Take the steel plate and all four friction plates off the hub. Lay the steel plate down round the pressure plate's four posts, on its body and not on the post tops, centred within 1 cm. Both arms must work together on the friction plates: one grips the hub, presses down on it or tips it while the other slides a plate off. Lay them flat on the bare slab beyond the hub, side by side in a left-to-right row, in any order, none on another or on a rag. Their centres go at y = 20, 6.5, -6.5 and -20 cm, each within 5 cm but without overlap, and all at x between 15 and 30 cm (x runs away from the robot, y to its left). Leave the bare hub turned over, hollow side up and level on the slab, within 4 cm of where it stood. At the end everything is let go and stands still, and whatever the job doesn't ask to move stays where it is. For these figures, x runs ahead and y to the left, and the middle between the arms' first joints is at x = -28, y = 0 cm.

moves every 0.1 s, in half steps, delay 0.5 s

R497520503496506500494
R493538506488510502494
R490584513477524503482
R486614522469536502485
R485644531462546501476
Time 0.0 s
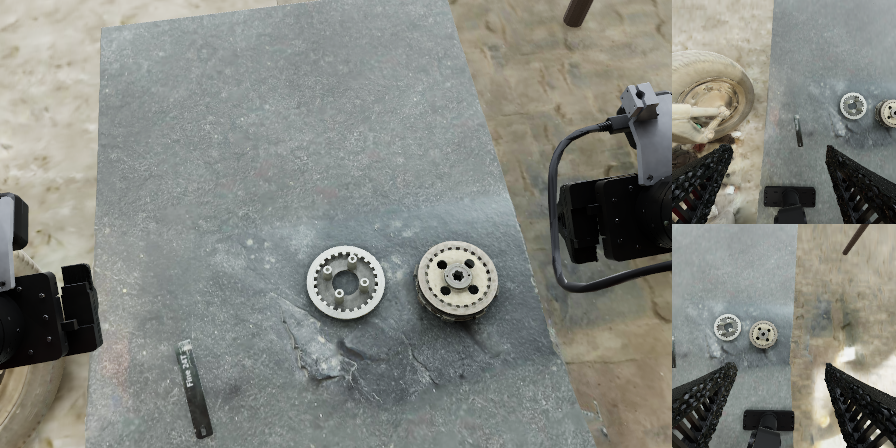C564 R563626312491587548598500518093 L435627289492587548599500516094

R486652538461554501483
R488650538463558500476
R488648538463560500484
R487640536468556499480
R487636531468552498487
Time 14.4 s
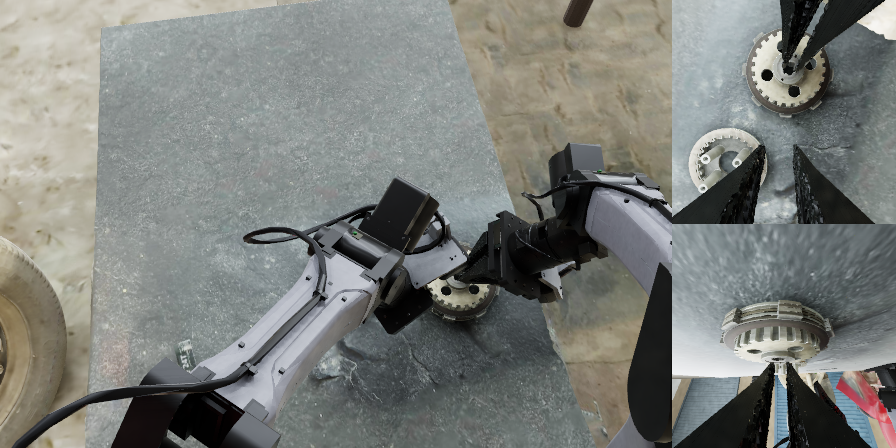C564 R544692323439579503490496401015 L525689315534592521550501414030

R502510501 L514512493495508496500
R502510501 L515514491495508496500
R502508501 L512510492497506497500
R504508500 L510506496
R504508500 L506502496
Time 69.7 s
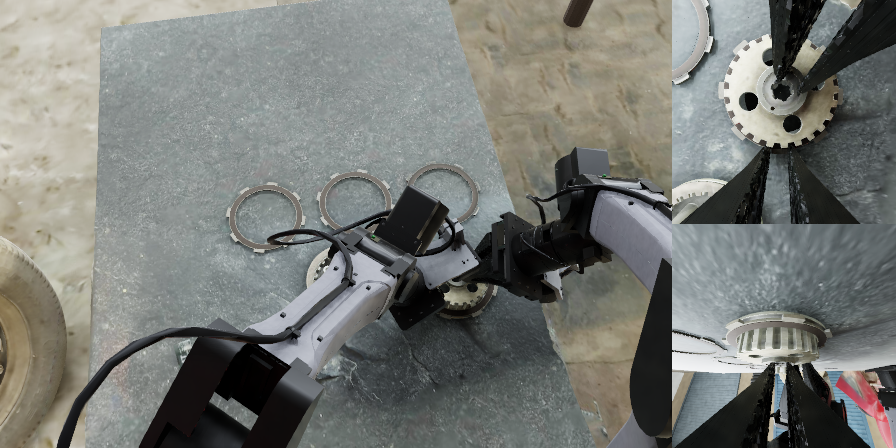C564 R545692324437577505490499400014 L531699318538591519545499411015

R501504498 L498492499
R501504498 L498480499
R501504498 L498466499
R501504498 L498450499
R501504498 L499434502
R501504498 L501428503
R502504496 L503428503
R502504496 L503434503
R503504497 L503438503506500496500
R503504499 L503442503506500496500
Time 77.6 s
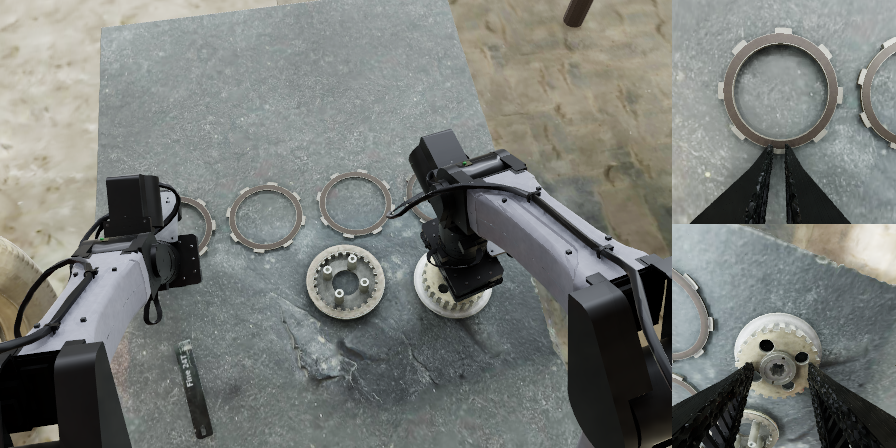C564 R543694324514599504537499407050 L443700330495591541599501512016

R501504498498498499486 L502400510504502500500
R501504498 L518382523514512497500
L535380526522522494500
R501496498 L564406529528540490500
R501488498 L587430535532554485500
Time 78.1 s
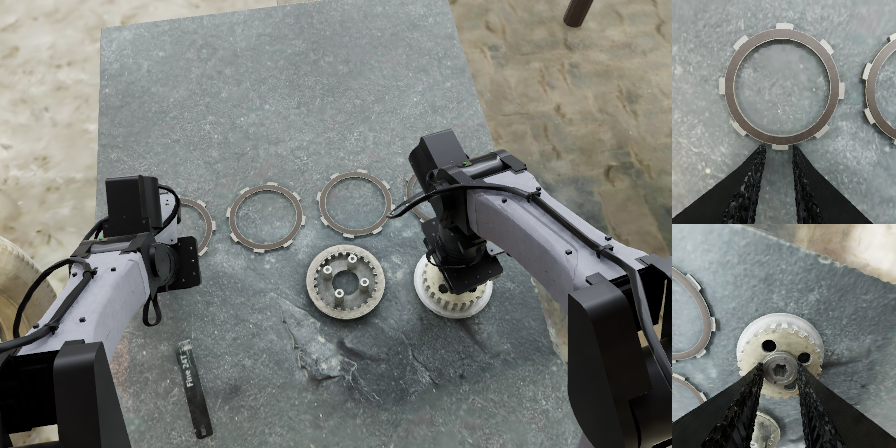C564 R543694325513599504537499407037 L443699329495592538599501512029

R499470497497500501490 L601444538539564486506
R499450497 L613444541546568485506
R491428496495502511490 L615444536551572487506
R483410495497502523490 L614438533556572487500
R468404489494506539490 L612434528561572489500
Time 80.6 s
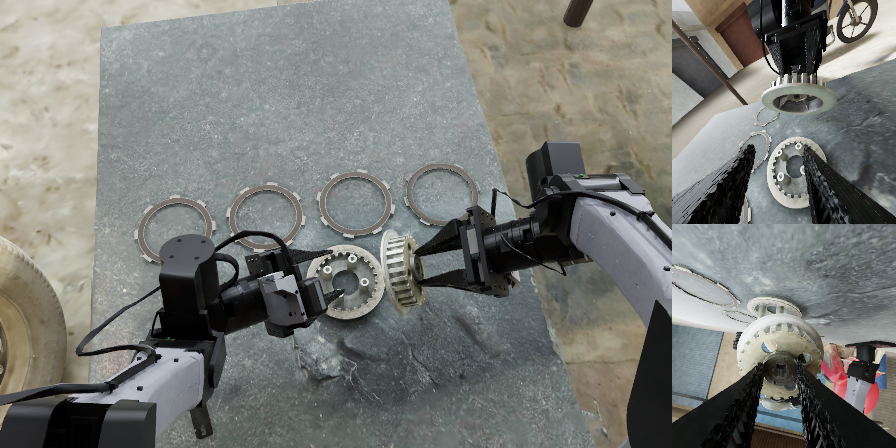C564 R526675318412548502506516401037 L504673314591519537521555419050

R491416501522496529490 L518498484508512497500
R491418501521496528490 L516498483508510497500
R491424501520496526490 L514496482507510499500
R490438498512496523490 L514496482505510498500
R492456499507498518490 L514498482505510498500
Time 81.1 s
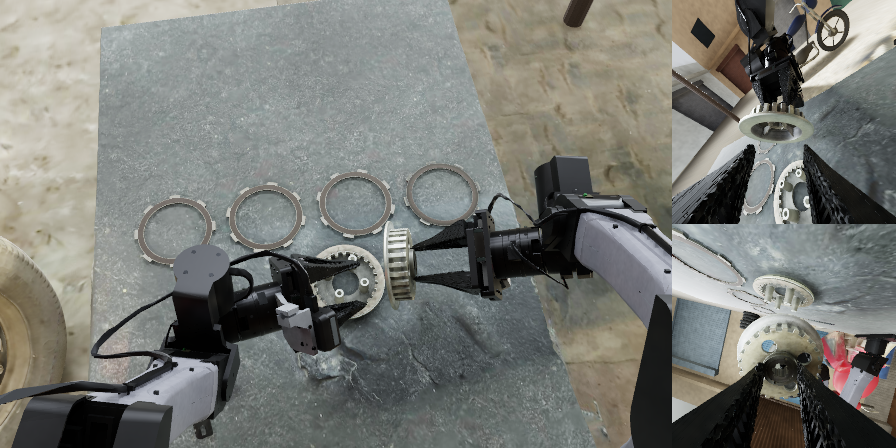C564 R525672320407537505504523403037 L509670311594513531515566426050

R493470501503498514490 L511498485503508497500
R497480503501500509490 L507502488503506499500
R498488504 L503504493
R500494504 L502502496
R500496504
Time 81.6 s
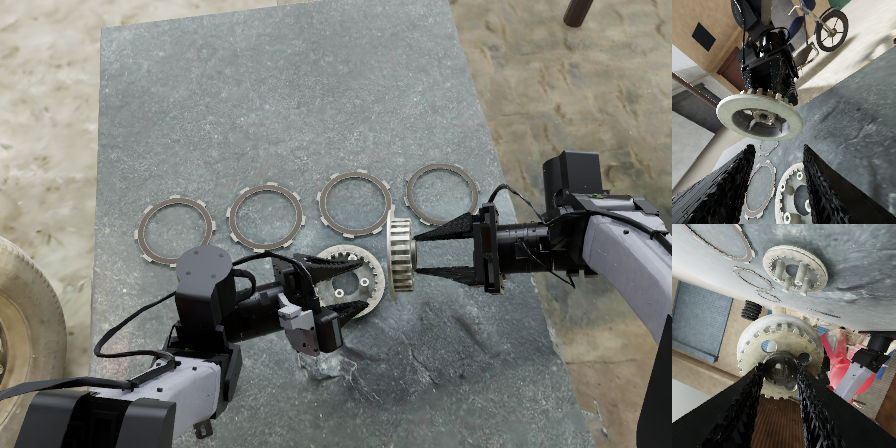C564 R525665319405529507503531405037 L510670311595512529514567427050

R500498504
hold
hold
hold
hold
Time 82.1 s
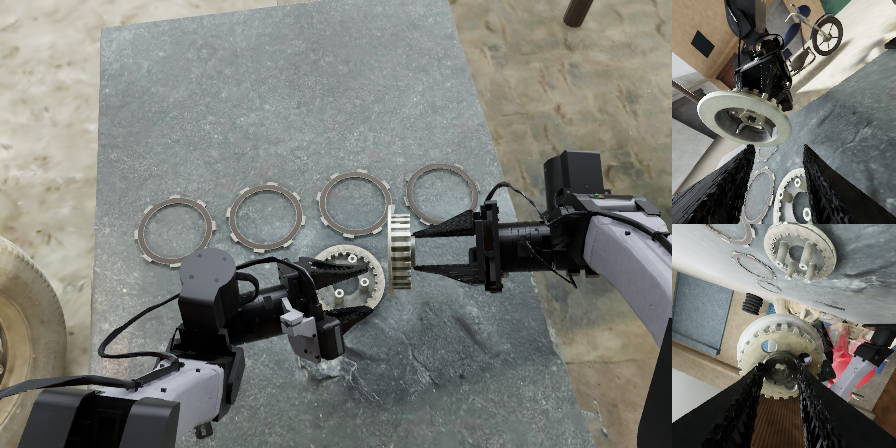C564 R524662319403525506502530405037 L511669309596511527512568428050

hold
hold
L504502500500502500500
L509502499
L517504501500508500500
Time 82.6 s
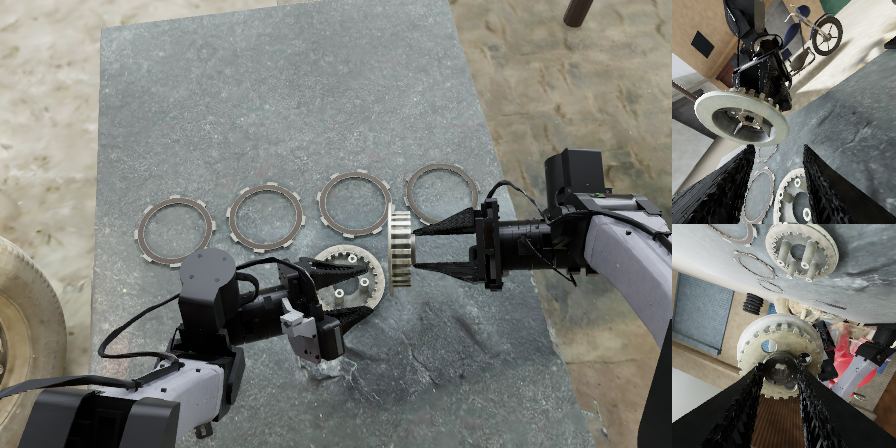C564 R524662320403525507501530405037 L511670309596511527512568428050

L524502504500510500500
L526498506503510499500
L525490513504508500500
L522486516505506498500
L519486517505506498500
L517490516503506499500
L517486516505506498500
L515484515505504498500
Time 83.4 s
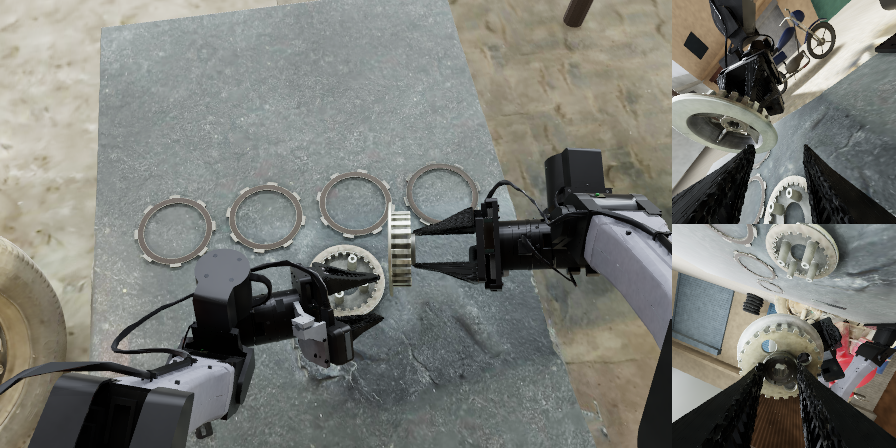C564 R524662320403525507501530405037 L515672308597512521508567426050

L512488514
L507488514
L505484515
L504482517
L504482517
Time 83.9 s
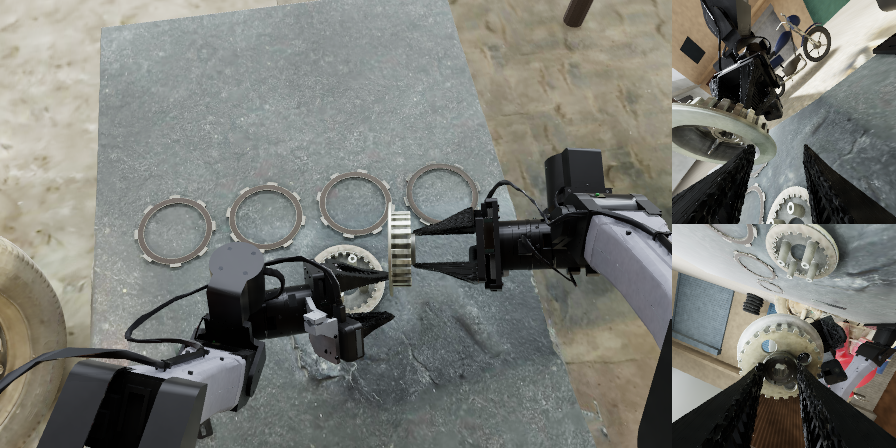C564 R524662320403525507501530405037 L518672308598512518505567426050

L504482517
L502486512
L501494507
hold
hold
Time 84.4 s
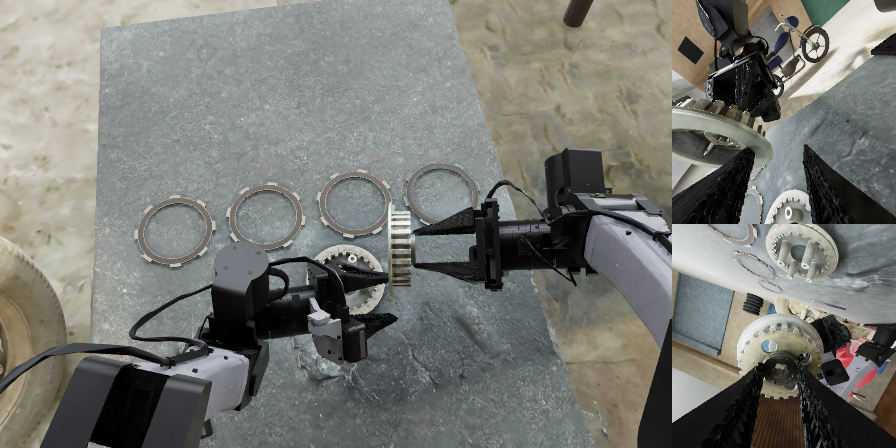C564 R524662320404525507501530405037 L519672309598511517505568427050

hold
hold
hold
L500500500500500500460
L500500500500500500460
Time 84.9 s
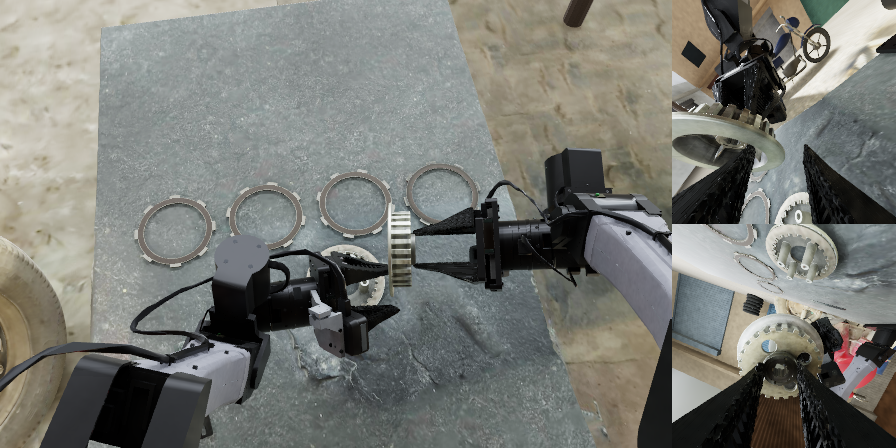C564 R524662320404526507501530405037 L519671310598511518505569428050

L500500500500500500477
L500500494502502501488
L500502494504502502488
L500502494504502502489
L500502494
L500500496
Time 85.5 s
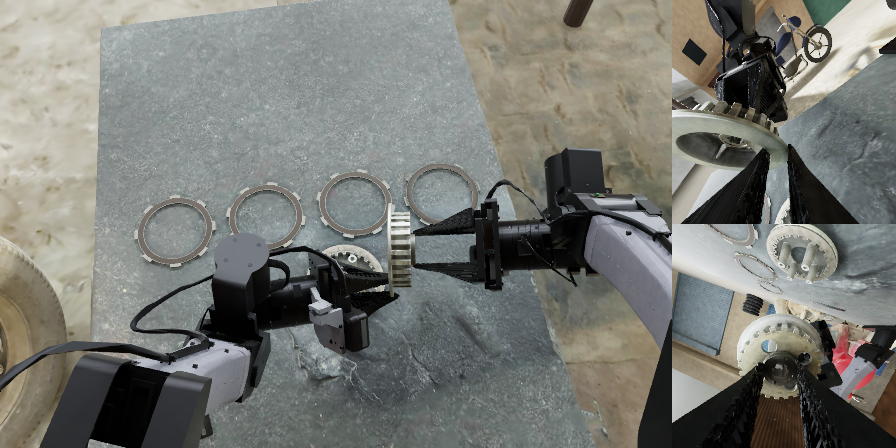C564 R524662319404526507502532405037 L519671311598511518506568427020

R500500500497500501516 L500502494
R500500500497500501516 L500502496
R522494499498500499512 L500500496502502501490
R546494493 L499498497498500499490
R588496498506504485500 L499498497496500498490
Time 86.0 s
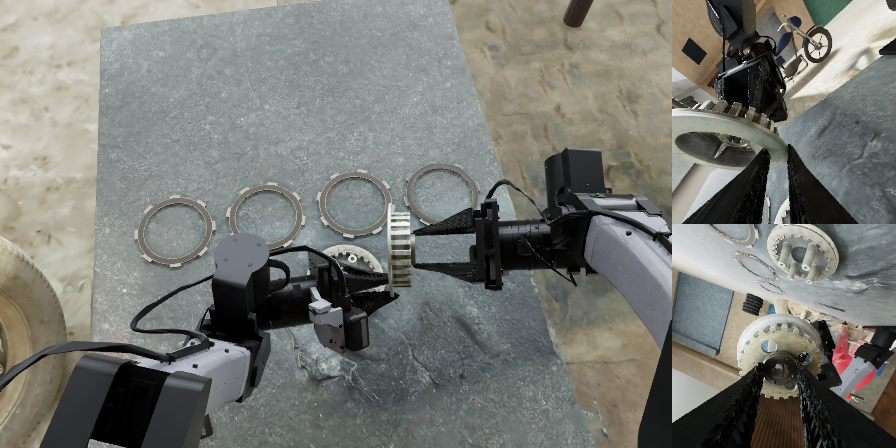C564 R524662320404526507502532405037 L519671311598511518506567426019

R618508502509506473500
R634528485508506456500 L506498516497496503490
R641542471505502441500 L515498530495492507490
R644550452500498433500 L538498568493484521490
R646548442497494429500 L556494608497476533490
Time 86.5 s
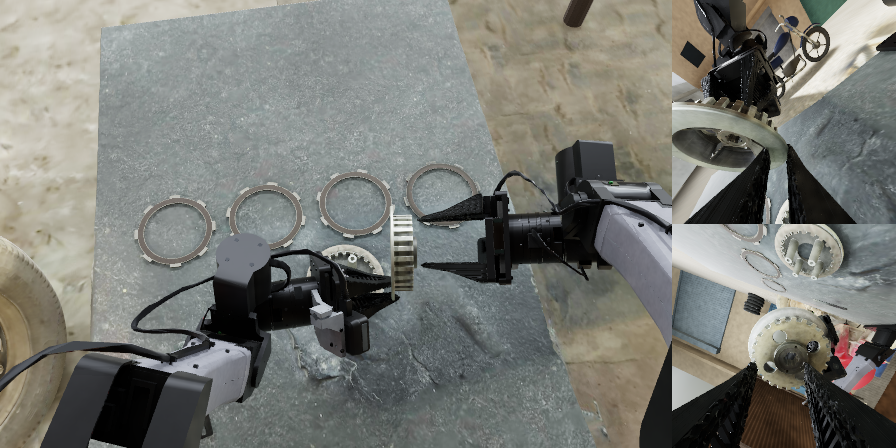C564 R531656323404526512499537407051 L519671310598511517505569428018

R624544433492490436500 L564500625497470549490
R601538430488488445500 L560522621493466562490
R557534437486486461500 L547550594487468573490
R526526450486484477500 L534562573485472581490
R505520458487486486500 L519564547488478584490
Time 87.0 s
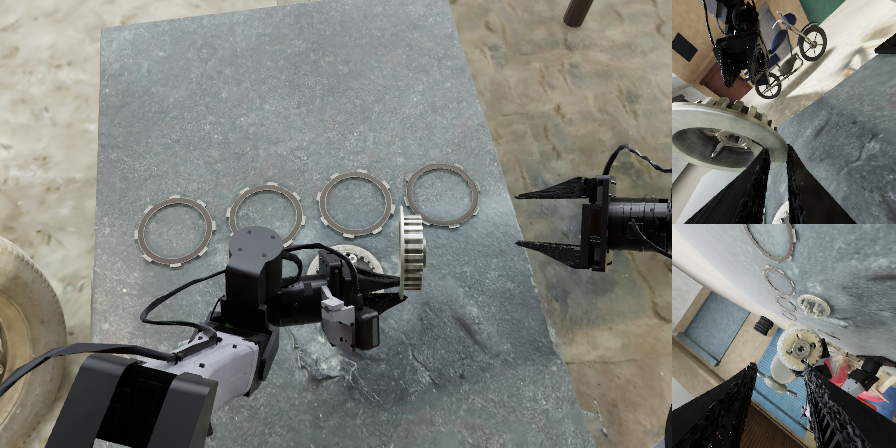C564 R563656325420553530501550413051 L527669317596519518500568427018

R500516465489488489500 L506558533492484586490
R501514468489488491500 L494552515496492585490
R500514470488490493500 L485546505499498584490
R498512473490492493500 L473544491502504583490
R500510480493494497500 L466540483502508583490
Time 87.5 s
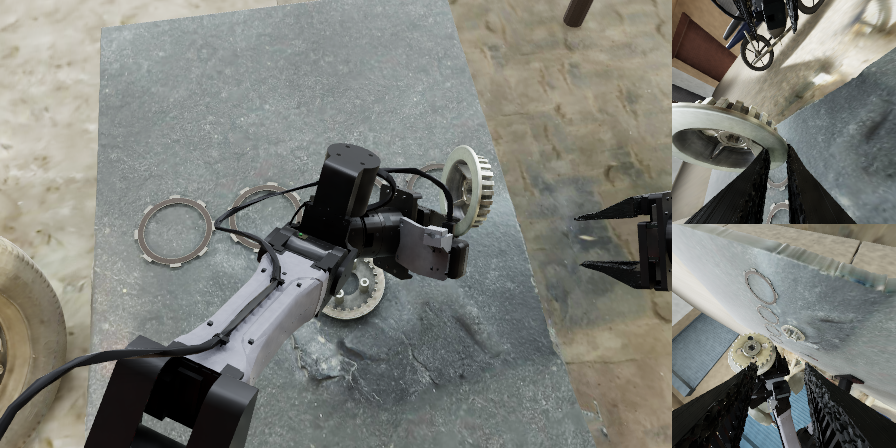C564 R573658320430565528510549413051 L541670331582551526485564425018

R498506488494496498500 L458538476504512584490
R499504493 L454534474504514582490
L448532469504518582490
L442530469505520580490
L434528466505524580490
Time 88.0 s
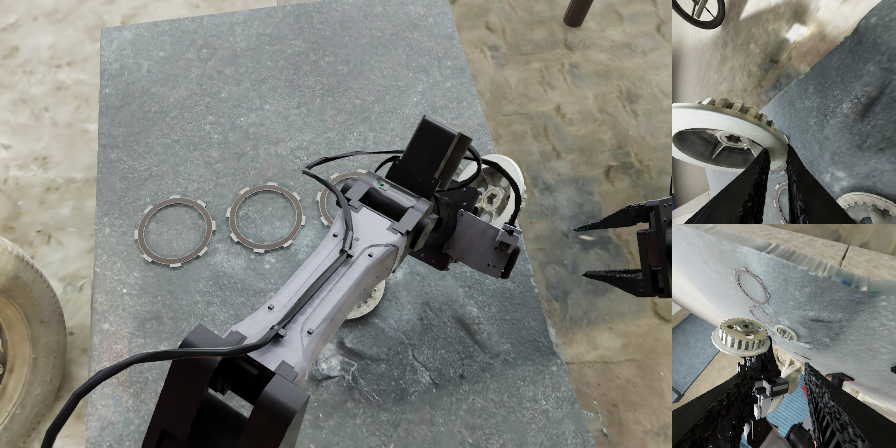C564 R573660317431568523515545412051 L545675330552582524455550426018

L430524466505526580490
L432526471506524574490
L436526477506522568490
L443534491508514553490
L450540500507508540490
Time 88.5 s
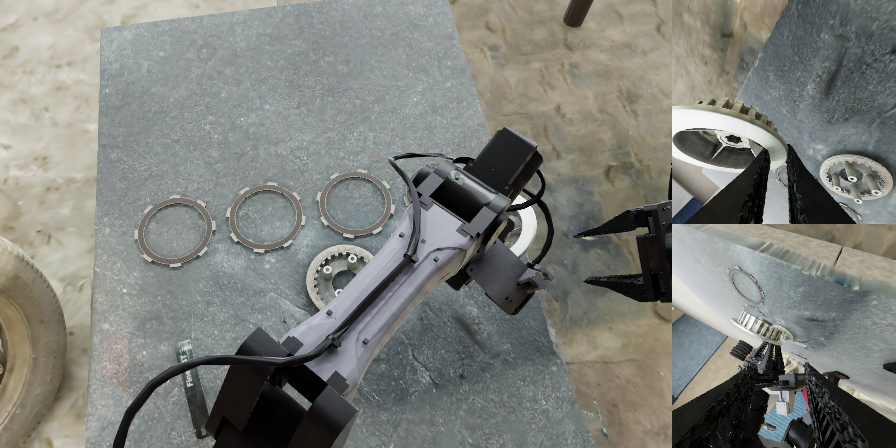C564 R573660316431569521516544411051 L543680323518596520427527437018

L456542507507504529490
L463544510506500522490
L473534517508500517490
L480524522512498514490
L479524519510498513490
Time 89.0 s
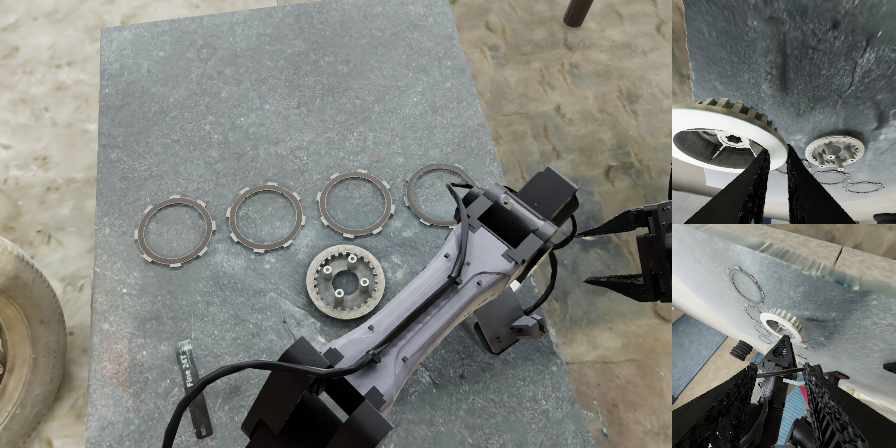C564 R573660316431569521516544411051 L538685317493598520414505449018

L478526517510498513490
L477524514507498514490
L476518516507498514490
L478510517510498513490
L476510516507496514490
